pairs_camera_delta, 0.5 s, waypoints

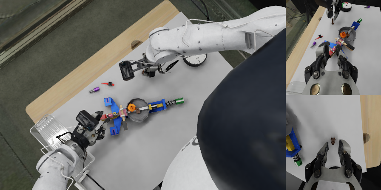R 6 -102 1077, -25 25 94, -29 -94 17, 32. L -142 83 969, 55 -62 55, 79 60 -11, 18. Camera 1082, 0 -18 -98

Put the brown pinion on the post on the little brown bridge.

R: position x=-1 y=+5 z=+12 rotation rx=-0.1 ry=+0.1 rz=-0.2 grip=+1 | L: position x=+1 y=-4 z=-2 rotation rx=+0.4 ry=+0.2 rz=+0.0 grip=-1
